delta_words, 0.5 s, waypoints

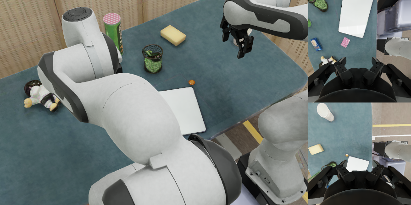R 271 818 814, 0 100 -1, 44 -1 -90, 85. L -176 827 600, 0 100 -2, 42 -2 -91, 85. Camera 1121, 0 82 58, 100 0 0

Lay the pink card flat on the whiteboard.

R left 25 down 49 away 21 ccw 9 close 29 L left 3 down 49 away 31 cw 6
